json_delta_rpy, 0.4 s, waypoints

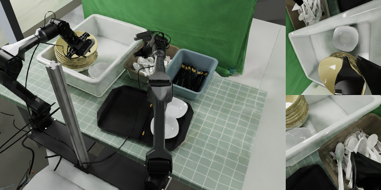R 501 49 158, 34 55 -77, 84 -54 -1, 4. L 309 255 219, 46 -10 -88, -86 20 -47, 27. Camera -449 -484 1009, 60 34 -73, 49 -87 0

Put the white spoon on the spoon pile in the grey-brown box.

{"right": {"position": {"x": 6.8, "y": 8.5, "z": -40.3}, "rotation": {"roll": 0.0, "pitch": -0.1, "yaw": 0.0}, "grip": 0.00}, "left": {"position": {"x": -0.2, "y": 0.2, "z": -0.1}, "grip": 0.28}}
